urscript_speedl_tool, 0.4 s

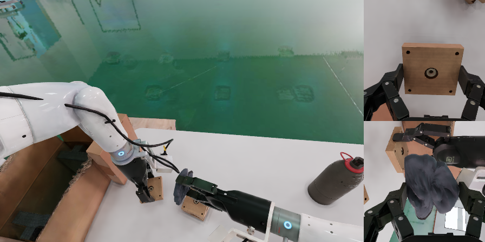R -60 535 216, -87 22 44, -19 -98 10, 74. L -182 637 251, 7 100 -2, 13 -3 -99, 79. Camera 712, -9 75 66, 99 12 0

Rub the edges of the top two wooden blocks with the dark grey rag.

speedl(in_tool([-0.001, 0.000, 0.000, 0.00, 0.00, 0.00]), a=5) # right
rq_move(167) # right
speedl(in_tool([-0.018, -0.012, 0.088, 0.07, -0.11, -0.46]), a=5) # left
rq_move(153) # left
